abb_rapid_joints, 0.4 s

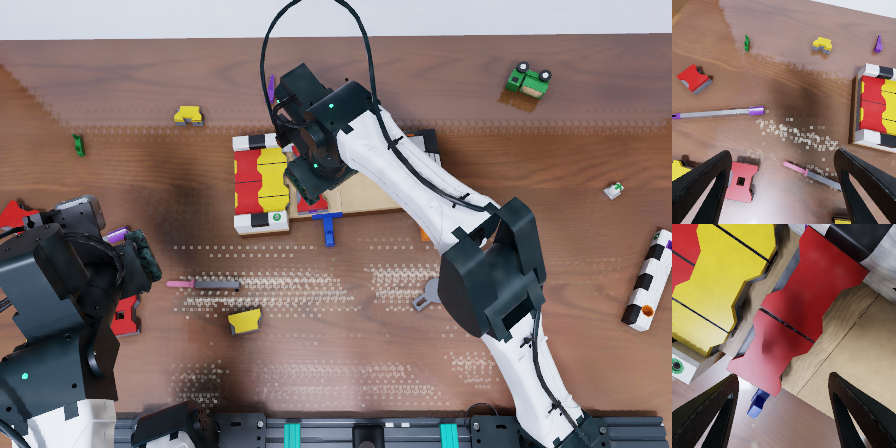R joints 39 137 127 -68 -4 0, 397 74 86, 12 17 -98, 63 -77 -6, 63. L joints 18 48 45 -42 0 0, 243 339 211, 68 25 -68, 34 -94 -1, 75. Camera 54 30 794, 35 2 -93, 0 -100 -2
T_ROB_R: MoveAbsJ [39.0,137.3,126.6,-67.7,-4.1,-0.3], vmax, fine, tool0;
T_ROB_R: g_MoveTo 62.7;
T_ROB_L: MoveAbsJ [18.3,47.6,44.8,-41.9,0.2,0.3], vmax, fine, tool0;
T_ROB_L: g_MoveTo 74.6;

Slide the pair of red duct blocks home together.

T_ROB_R: MoveAbsJ [35.3,138.0,127.8,-67.7,-13.4,-25.1], vmax, fine, tool0;
T_ROB_R: g_MoveTo 62.1;
T_ROB_L: g_MoveTo 74.4;
